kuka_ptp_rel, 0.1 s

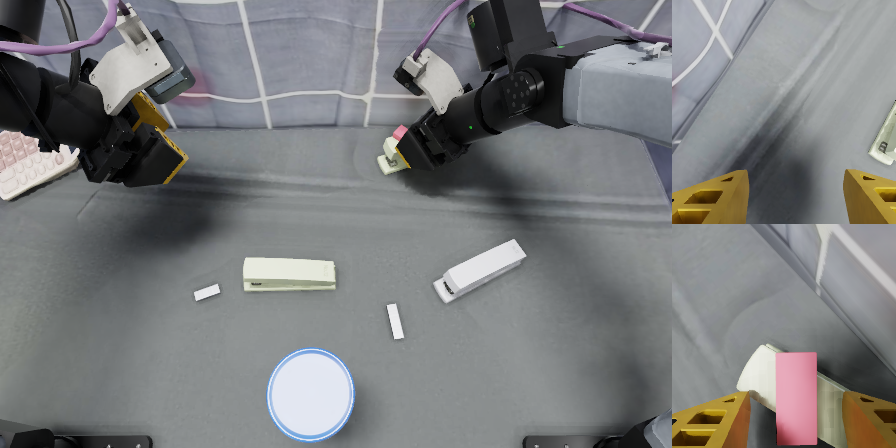R joints 19 111 73 -25 -22 -24, 406 -107 59, 29 50 -82, 77 -63 -11, 43. L joints -10 86 70 -51 25 42, 324 183 168, 29 -48 -83, -84 -54 2, 45. Camera 53 2 554, 41 0 -91, 0 -100 0

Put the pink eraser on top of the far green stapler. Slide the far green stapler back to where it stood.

R: PTP_REL {A1 -0.38, A2 -1.35, A3 1.77, A4 -3.40, A5 -0.17, A6 -0.35}
R: GRIP(43.4)
L: GRIP(46.1)
